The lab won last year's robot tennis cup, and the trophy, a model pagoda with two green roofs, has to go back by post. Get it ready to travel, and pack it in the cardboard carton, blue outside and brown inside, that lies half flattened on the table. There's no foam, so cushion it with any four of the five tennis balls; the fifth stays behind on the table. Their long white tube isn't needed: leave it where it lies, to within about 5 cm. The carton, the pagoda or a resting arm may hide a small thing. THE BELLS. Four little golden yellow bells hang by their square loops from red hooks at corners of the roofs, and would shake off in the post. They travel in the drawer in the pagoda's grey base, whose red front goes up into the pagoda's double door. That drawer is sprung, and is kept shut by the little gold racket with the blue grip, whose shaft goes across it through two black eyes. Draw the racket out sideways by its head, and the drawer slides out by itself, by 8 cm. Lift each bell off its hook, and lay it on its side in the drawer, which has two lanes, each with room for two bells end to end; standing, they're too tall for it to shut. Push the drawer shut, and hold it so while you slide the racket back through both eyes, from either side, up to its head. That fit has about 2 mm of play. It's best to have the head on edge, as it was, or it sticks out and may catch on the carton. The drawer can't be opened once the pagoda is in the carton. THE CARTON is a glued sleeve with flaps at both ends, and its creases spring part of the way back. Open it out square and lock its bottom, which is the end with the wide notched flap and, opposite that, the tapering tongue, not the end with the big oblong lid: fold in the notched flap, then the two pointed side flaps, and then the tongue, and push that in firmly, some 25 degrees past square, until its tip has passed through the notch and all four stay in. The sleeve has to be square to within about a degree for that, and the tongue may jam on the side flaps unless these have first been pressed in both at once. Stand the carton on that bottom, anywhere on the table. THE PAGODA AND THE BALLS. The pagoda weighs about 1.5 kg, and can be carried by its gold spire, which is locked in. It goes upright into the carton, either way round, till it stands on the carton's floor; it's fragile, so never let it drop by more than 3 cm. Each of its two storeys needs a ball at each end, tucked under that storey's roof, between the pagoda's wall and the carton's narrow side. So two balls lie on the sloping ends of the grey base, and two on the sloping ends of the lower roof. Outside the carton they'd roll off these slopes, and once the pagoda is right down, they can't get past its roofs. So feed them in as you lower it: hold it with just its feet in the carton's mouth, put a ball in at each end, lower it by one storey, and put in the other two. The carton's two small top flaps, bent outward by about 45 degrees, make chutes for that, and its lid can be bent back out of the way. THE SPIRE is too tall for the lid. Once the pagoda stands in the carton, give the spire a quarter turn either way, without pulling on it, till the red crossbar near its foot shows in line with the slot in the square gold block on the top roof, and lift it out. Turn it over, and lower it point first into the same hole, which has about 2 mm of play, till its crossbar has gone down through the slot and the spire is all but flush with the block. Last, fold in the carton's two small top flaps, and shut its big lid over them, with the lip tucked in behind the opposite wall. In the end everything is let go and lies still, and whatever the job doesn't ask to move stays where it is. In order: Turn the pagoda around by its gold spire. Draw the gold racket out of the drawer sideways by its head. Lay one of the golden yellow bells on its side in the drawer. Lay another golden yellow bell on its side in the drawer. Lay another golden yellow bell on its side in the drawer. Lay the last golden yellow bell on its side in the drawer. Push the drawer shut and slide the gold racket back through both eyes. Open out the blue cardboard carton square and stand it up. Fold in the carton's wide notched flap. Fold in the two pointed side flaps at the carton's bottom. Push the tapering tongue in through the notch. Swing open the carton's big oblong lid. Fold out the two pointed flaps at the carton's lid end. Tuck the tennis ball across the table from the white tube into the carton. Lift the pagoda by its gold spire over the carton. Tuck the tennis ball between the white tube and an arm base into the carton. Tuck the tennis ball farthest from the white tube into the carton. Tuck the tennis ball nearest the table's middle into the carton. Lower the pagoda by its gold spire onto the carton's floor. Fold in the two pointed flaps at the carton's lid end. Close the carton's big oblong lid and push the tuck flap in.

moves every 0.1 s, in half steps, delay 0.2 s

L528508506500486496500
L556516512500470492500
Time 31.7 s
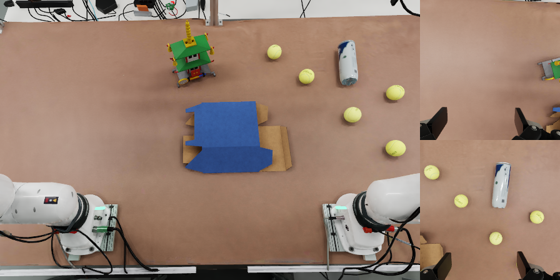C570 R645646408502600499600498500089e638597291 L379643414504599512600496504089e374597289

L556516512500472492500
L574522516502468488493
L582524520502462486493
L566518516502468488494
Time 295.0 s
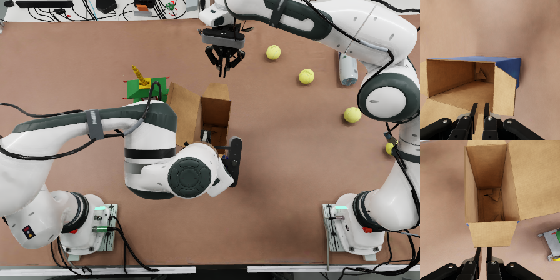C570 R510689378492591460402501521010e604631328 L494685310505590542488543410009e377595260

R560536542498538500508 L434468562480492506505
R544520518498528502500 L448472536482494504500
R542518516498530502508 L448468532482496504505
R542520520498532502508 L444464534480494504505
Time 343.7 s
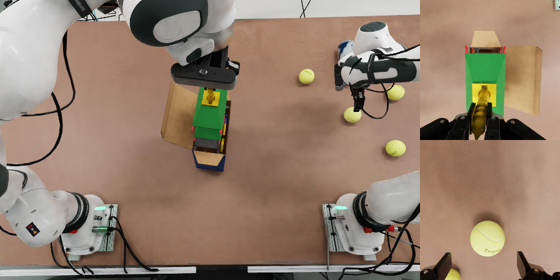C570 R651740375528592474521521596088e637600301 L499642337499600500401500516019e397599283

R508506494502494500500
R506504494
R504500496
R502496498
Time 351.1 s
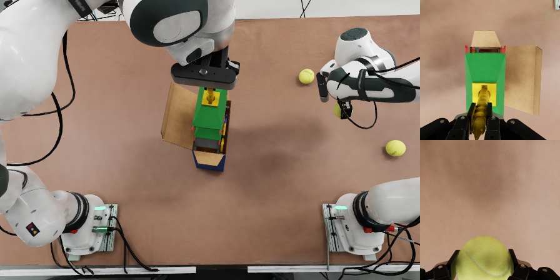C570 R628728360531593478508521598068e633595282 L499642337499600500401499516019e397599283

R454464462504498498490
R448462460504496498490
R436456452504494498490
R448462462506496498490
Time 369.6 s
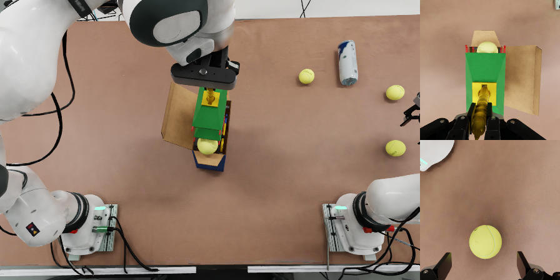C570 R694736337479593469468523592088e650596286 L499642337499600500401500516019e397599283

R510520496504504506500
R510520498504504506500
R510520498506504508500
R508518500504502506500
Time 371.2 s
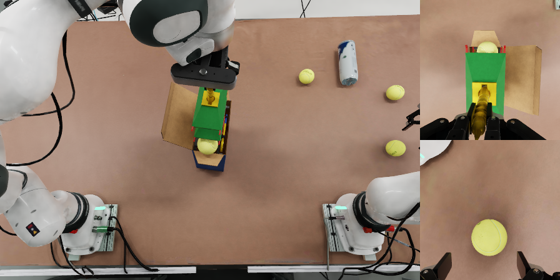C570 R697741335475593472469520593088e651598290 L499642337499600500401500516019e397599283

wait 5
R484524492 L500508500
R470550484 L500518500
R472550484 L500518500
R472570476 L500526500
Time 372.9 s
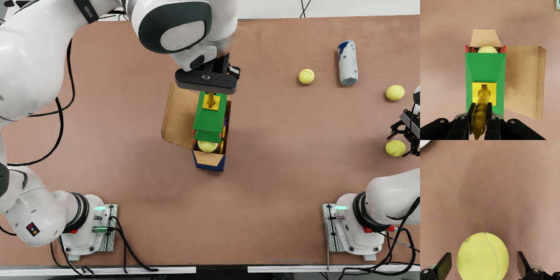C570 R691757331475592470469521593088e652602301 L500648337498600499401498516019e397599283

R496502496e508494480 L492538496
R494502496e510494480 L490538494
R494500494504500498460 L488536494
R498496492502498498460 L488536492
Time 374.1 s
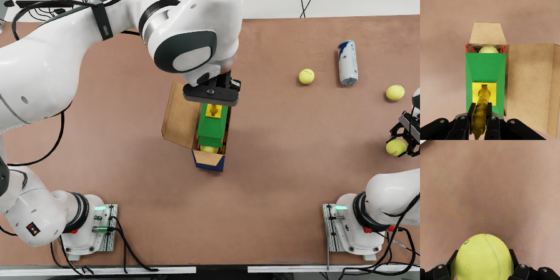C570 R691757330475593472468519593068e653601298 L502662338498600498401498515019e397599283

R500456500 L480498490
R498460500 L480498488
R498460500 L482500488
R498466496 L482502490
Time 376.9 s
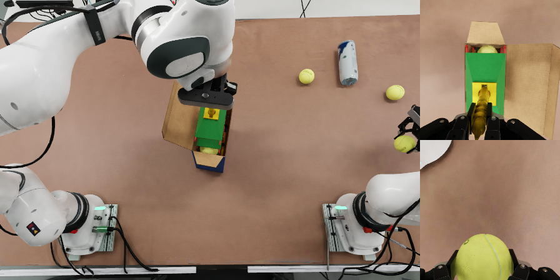C570 R691745330476593472469520593068e651597287 L500663337500600500401500516019e394598281

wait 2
R474474528500496500490
R450444554498492498490
R426416578498490496490
R412398592498488492490
R408390588500486492490
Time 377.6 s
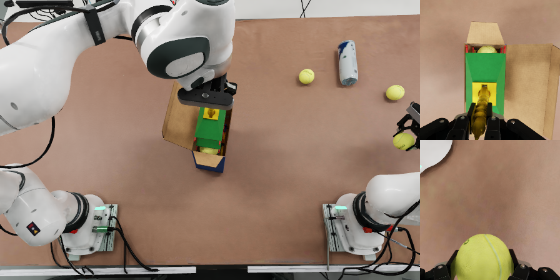C570 R687742334476592470468521592068e650597286 L500663337500600500401500516019e394598281

R410390580500486492490
R414390570500484492490
R416392564498484490490
R414392560498484490490
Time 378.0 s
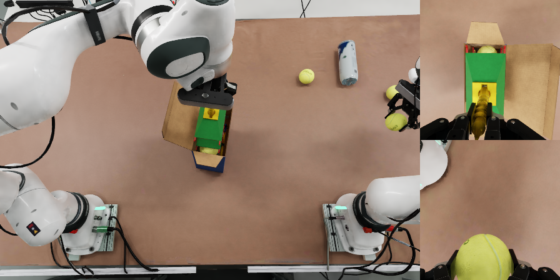C570 R673726347481593467462524589068e645595280 L500663337500600500401500516019e394598281

R412390556498482488490
R410388550498482488490
R408386544498480488490
R406386534500480488490
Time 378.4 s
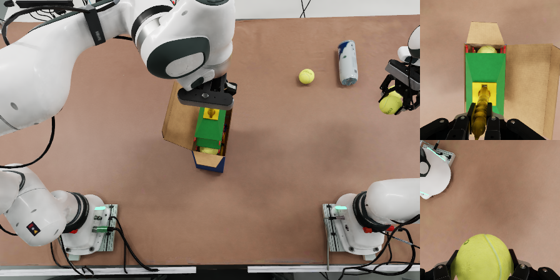C570 R660709356488593464456527586068e642594276 L500663337500600500401500516019e394598281

R406384526500478488490
R404386514502478486490
R402386506502476486490
R400388496502474486490
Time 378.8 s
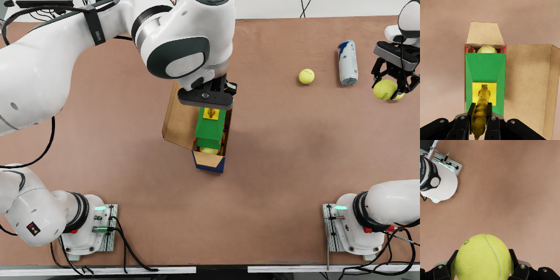C570 R645692361497593462450531581068e640594273 L500663337500600500401500516019e394598281

R398388486504474486490
R398394476504474484490
R398398468506472484490
R396404456508472484490
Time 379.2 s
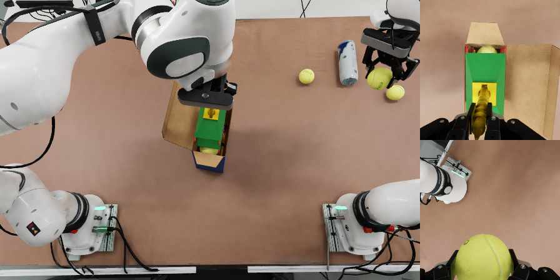C570 R630674359508593463443535575068e638594268 L500663337500600500401500516019e394598281

R394410450508470486490
R404426448508472488490
R416440452508476490490
R426452456508478490490
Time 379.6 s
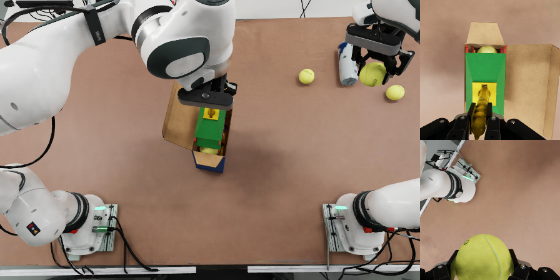C570 R615659351520592468437538568068e637594263 L500663337500600500401500516019e394598281

R448470472506484494490
R448474470506484494490
R442476466508482494490
R432472456508480494490
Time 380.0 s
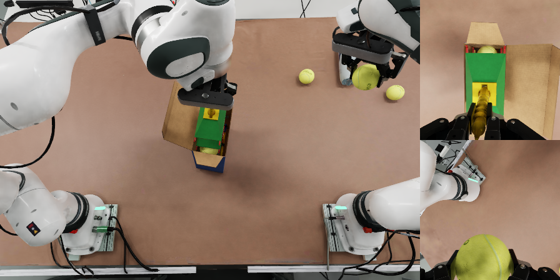C570 R604651344527592473433538563068e636594258 L500663337500600500401500516019e394598281

R442478464508482494490
R440480460508482496490
R438482458508482496490
R430482452510480496490
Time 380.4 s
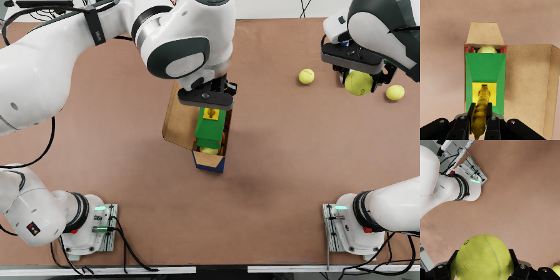C570 R596647337532592479429538560068e636595256 L500663337499600500401500516019e394598281

R440486462508484496490
R436490458508482498490
R432492456508482498490
R422494450510480498490
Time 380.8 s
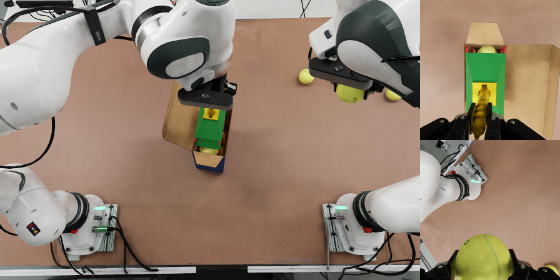C570 R588643330536592486426538556068e636595253 L500663337499600500401500516019e394598281

R434496460508484498490
R430500456508484500490
R428504456508482500490
R420506450510480502490
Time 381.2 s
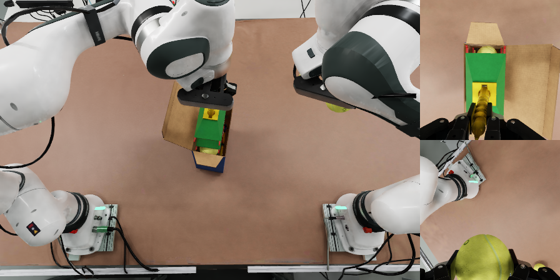C570 R579642323539592494423536553068e636596251 L500663336499600500401499516019e394598281

R430508462508484502490
R424512462508482504490e496498508
R418518464508482506490
R406522462510480506490
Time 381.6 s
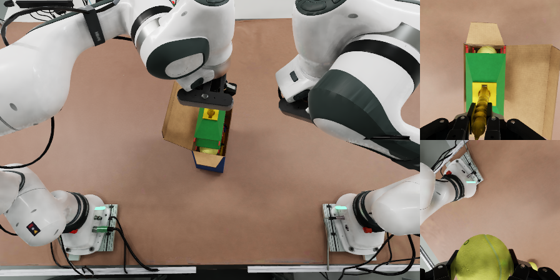C570 R571642316541591501420535549068e636596249 L499663336499600500401499516019e394598281

R418522472508484504490
R414528474508482504490
R408532478508482504490
R398536476508480506490
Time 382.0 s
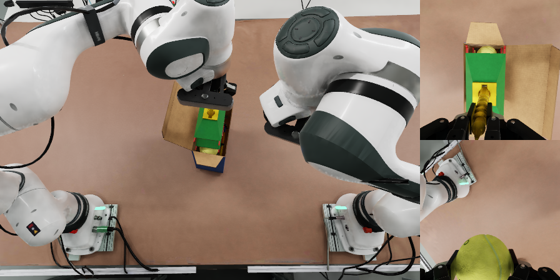C570 R562643309539592509417531546068e636596249 L499663336499600500401499516019e394598281

R414532480506484504490
R410534480506484504490
R406538482506484506490
R396544480506482508490
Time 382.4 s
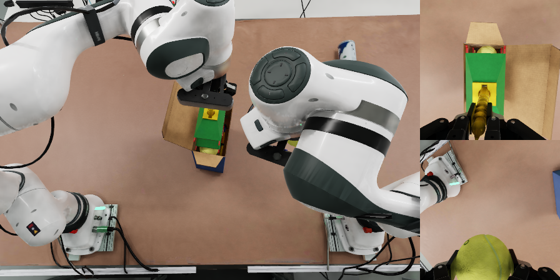C570 R552647304537591517413527542068e634596250 L499663336499600500401499516019e394598281

R412538484504484506490
R410542484504484506490
R406546486504484508490
R396552484506482510490
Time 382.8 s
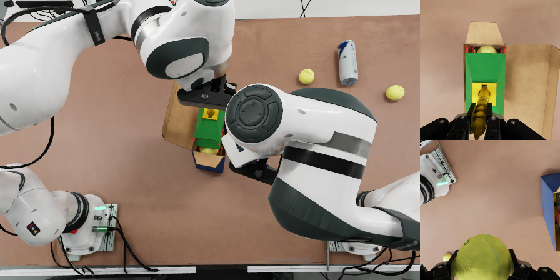C570 R542651301534591524410523538068e631596252 L499663337499600500401499516019e394598281

R412546484502486508490
R410550484502486508490
R406552488502486510490
R396558488502484512490
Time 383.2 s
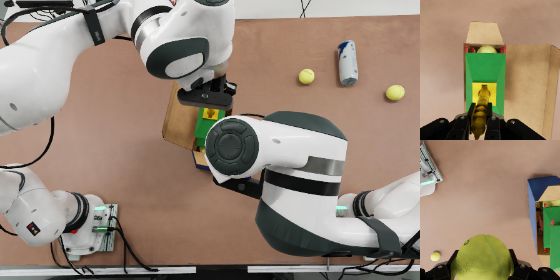C570 R532657299529591531408518534068e627595256 L499663337499600500401499516019e394598281

R414550486498486508490
R412554486498486508490
R408558490498486510490
R398564490500486512490
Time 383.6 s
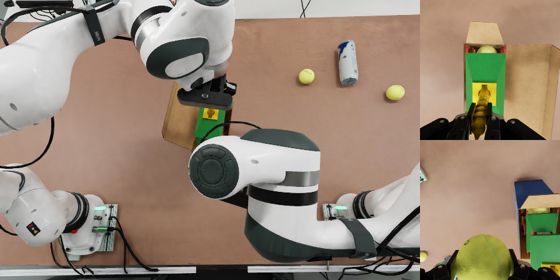C570 R522663298524590536406513530068e623595261 L499663337499600500401499516019e394598281

R414556488496488510490
R414558488496488510490
R408560490496488512490
R400566492496486512490
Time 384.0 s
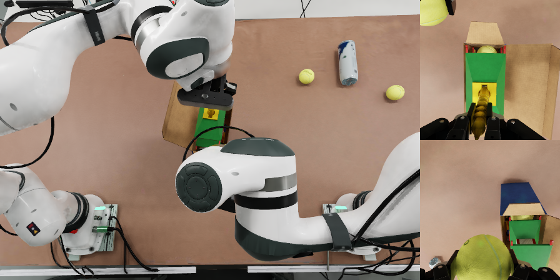C570 R512670299519590540404509526068e618596268 L499663337499600500401499516019e394598281

R418558486494488510490
R422566494494488510490
R424570504494490510490
R436560506494490508490
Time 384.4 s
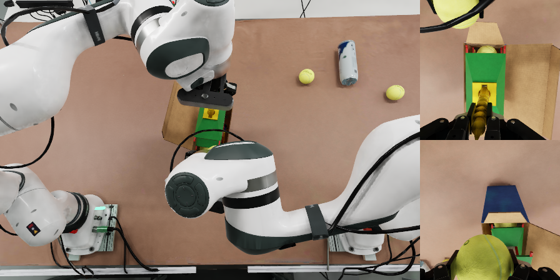C570 R503677300513589543403504522068e612598275 L499663337499600500401499516019e394598281

R456560514494492506490
R470554520492494504490
R480548524494494504490
R486540518494494504490
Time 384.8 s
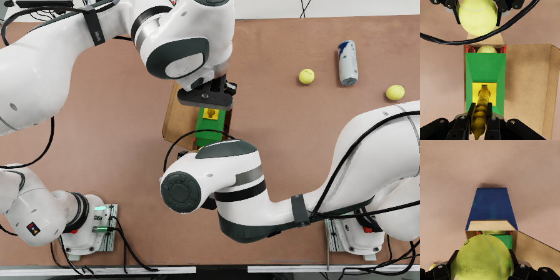C570 R497684303510590543402501520068e607601280 L499663337499600500401499516019e394598281

R492538514496494502490
R494536512496494502490
R494534510496494502490
R492532506496492502490
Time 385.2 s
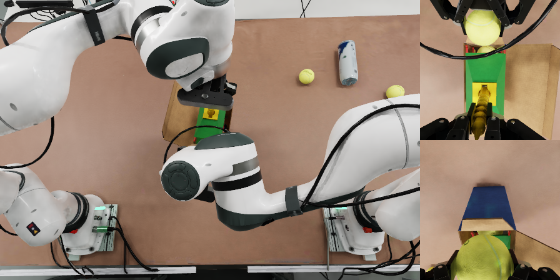C570 R496688307510590543402501521068e606601283 L499663337499600500401499516019e394598281

R492532506496492502490
R492532506496492502490
R492532508496492502490
R492534508494492502490
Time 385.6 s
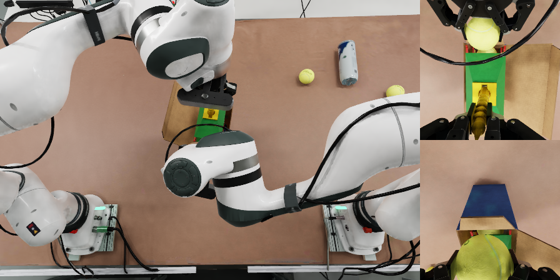C570 R496690309510590543402501521068e606601283 L499663337499600500401499516019e394598281

R492530504494492502490
R492526500494492502490
R492522498496492502490
R492520498496492502490
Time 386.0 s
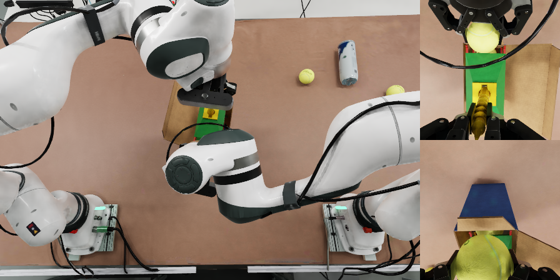C570 R497692311509590543402500521068e607601283 L499663337499600500401499515019e394598281

R492520498496492500521
R492520498496494500521
R492516498496494500521
R494512498496496500516
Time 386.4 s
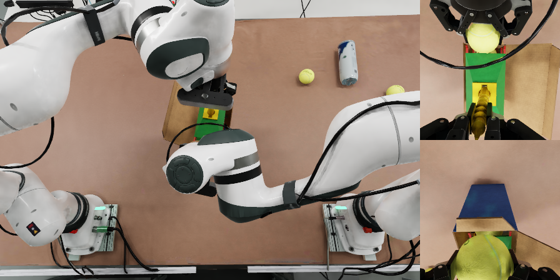C570 R496692311509590543402500520070e607601284 L499663337499600500401499516019e394598281

R496506496
R498502494
R498500494
R500498494
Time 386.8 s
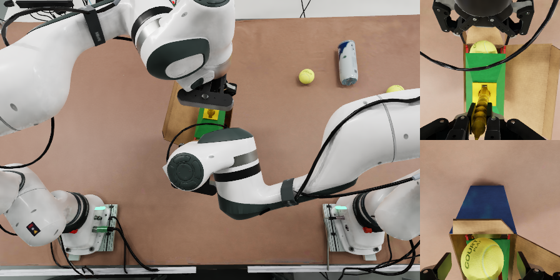C570 R496694311508591542402500518089e606602285 L500663337499600500401499516019e394598280

hold
hold
hold
hold
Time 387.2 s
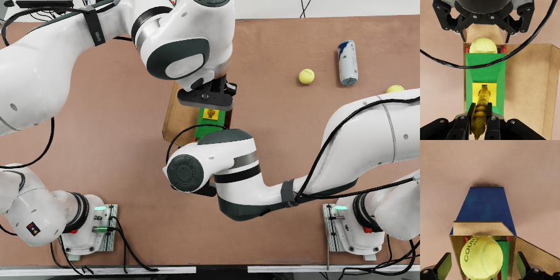C570 R495694310508591541402500518089e606602285 L500663337499600500401499516019e394598280

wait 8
R496470474
R492440450
R490418428
R492406414
R522434416494508502500
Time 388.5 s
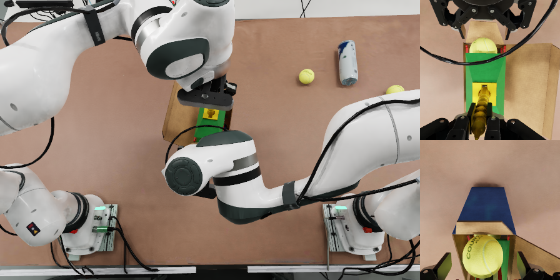C570 R495691308508590542402501517089e606602284 L499663337499600500401499516019e394598281

R550464422492514504500
R566488438492518504500
R584506454496522504500
R596518462496524504500
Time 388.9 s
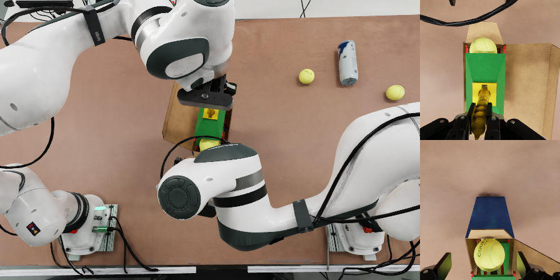C570 R496682295509592539402501519089e608600279 L499663337499600500401499516019e394598281

R600524466496524506500
R576518480500518506500
R578516492500520508500
R582518496498524510500
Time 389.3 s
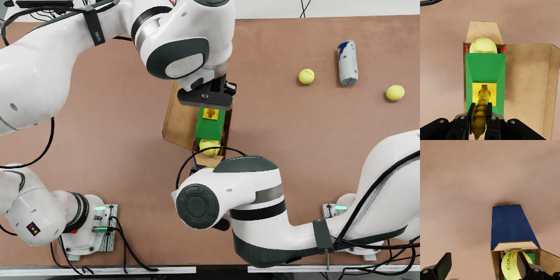C570 R508684287513593534404503529089e616597269 L499663337499600500401499516019e394598281

R592524498494530512500
R570514506498522512500
R572514518498524512500
R574518522496524512500
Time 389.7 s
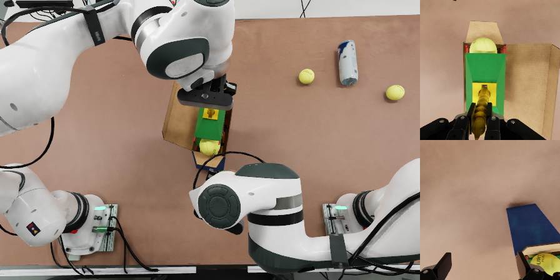C570 R519689285516594530408503539089e624596259 L499663337499600500401499516019e394598281

R582524528492528514500
R582526544492530514500
R578524554492530516500
R572524560492530516500
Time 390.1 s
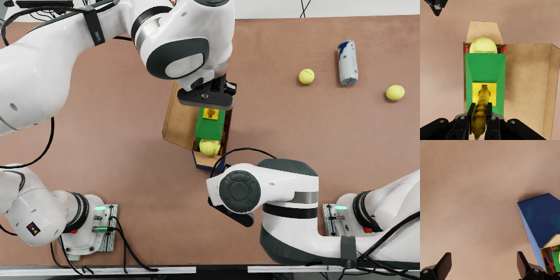C570 R530693289519595526414503551089e631596251 L499663337499600500401499516019e394598281

R548514542494520514500
R542514548494518514500
R536514554494520514500
R540516568494522516500
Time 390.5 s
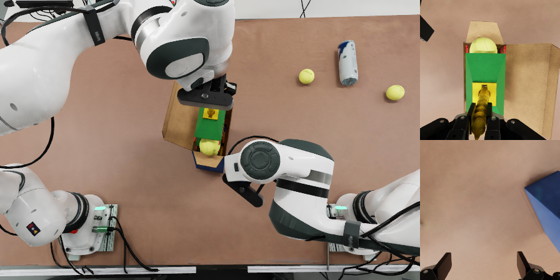C570 R540697297519596520423502563089e636597248 L499663337499600500401499516019e394598281

R530510556494518514500
R530512560494518514500
R528512564494518514500
R530514574494520514500
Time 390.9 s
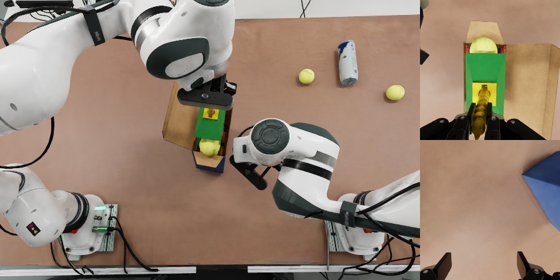C570 R545700306519597517429502571089e636596248 L500663337500600500401500516019e394598281

R522510558496516512500
R518512562496516512500
R514516566494516512500
R516520578494518514500
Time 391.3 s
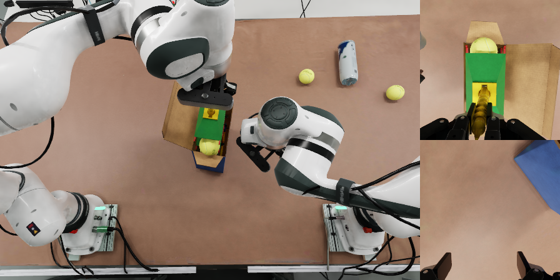C570 R550702317518597514437501577089e635596249 L500663337500600500401500516019e394598281

R510518562494514512500
R510520568494514510500
R510522574494516510500
R512520588496518510500
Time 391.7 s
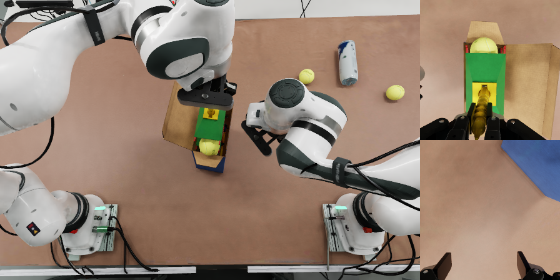C570 R554705326516598511444500583089e633596252 L500663337500600500401500516019e394598281

R508514572498514508500
R508514580498512508500
R506512586498512506500
R510514598500516508500
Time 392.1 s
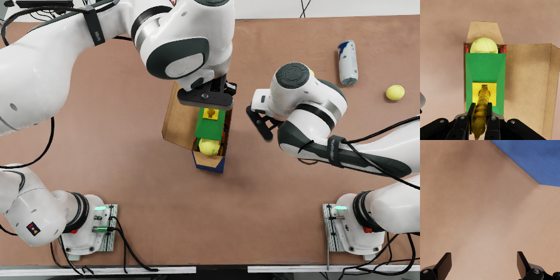C570 R557708336514599507451501587089e630595257 L499663337499600500401499516019e394598281

R504510582500512506500
R506512586500514506500
R506514588500516506500
R510516600500518506500
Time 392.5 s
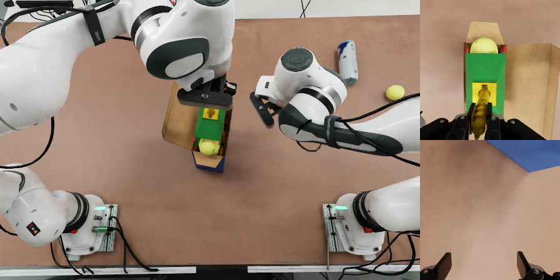C570 R560711346513599505458501591089e628594264 L499663337499600500401499516019e394598281

R506512582500514506500
R508514586500516504500
R508516592502518504500
R512518602502520506500
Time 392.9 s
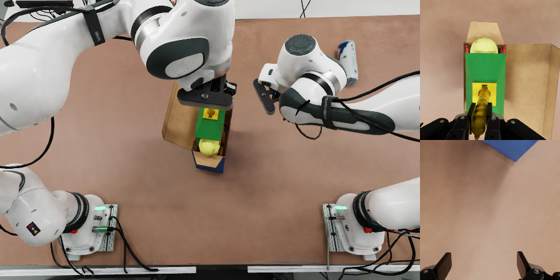C570 R563713356511599503464501593089e626595272 L499663337499600500401499516019e394598281

R508514584502516504500
R512516586502516504500
R514518590502518504500
R518520600502520506500
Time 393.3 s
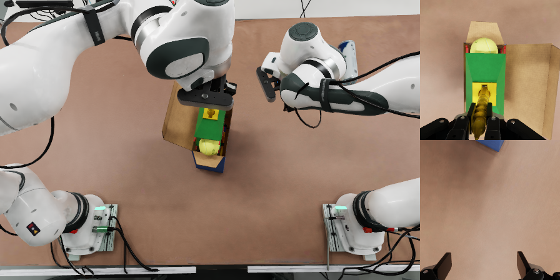C570 R566715367510600501471501596089e625596281 L499663337499600500401499516019e394598281

R512516584502516504500
R516518588502518504500
R520520592502520504500
R524522600504522504500
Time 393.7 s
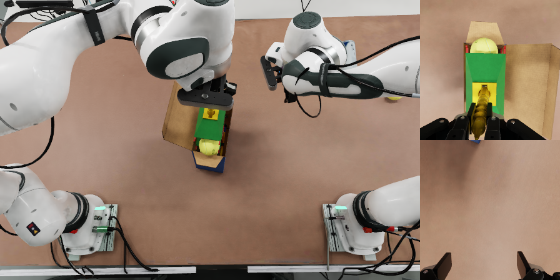C570 R569718377508600500479502598089e625598289 L499663337499600500401499516019e394598281

R520518584504516502500
R524522586504518502500
R526524588504520502500
R534526596504522504500
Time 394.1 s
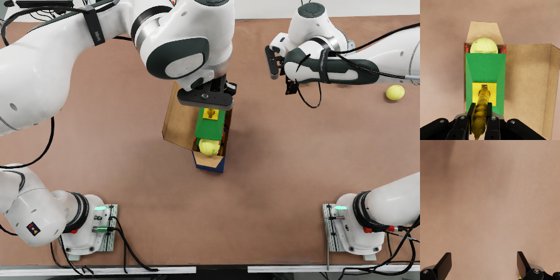C570 R573721388506600499488502599089e625600297 L499663337499600500401499516019e394598281

R528520580504518502500
R534522580504518502500
R538524582504520502500
R546528588504524502500
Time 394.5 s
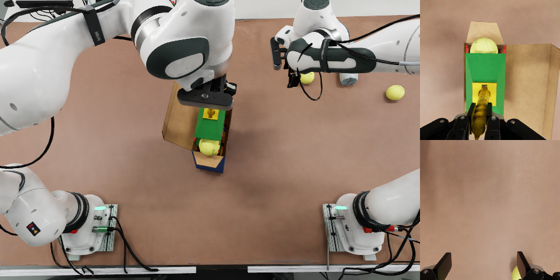C570 R578724397505600498496502600089e626603305 L499663337499600500401499516019e394598281

R536522574504518502500
R544526572504520502500
R550528570504522502500
R560530574504526502500
